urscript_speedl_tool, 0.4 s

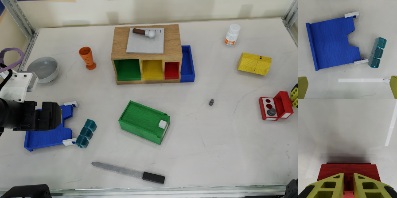R 422 567 336, -33 94 3, -11 -1 -99, 9. L -303 438 238, -4 91 41, 100 4 0, 93. Camera 619, -4 84 54, 100 5 0

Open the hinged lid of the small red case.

speedl(in_tool([0.001, 0.000, 0.001, 0.00, 0.01, 0.00]), a=5) # right
rq_move(255) # right
speedl(in_tool([0.000, 0.000, 0.000, 0.00, 0.00, 0.00]), a=5) # left
rq_move(0) # left
